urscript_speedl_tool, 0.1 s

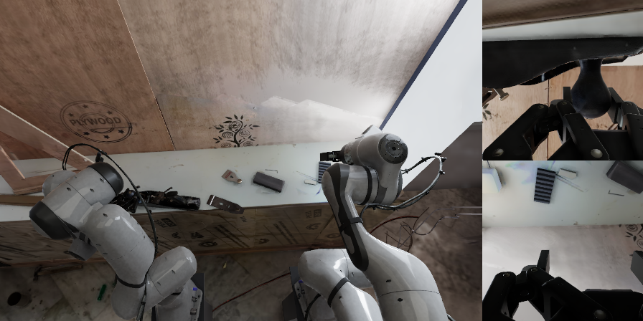R 318 839 525, -5 87 49, -100 -3 -5, 89. L -514 1174 554, 30 33 90, -95 0 32, 42. Camera 1229, -1 85 52, 100 2 0

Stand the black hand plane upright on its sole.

speedl(in_tool([0.000, 0.000, 0.000, 0.00, 0.00, 0.00]), a=5) # right
rq_move(0) # right
speedl(in_tool([0.003, 0.004, 0.002, -0.01, 0.00, 0.04]), a=5) # left
rq_move(59) # left
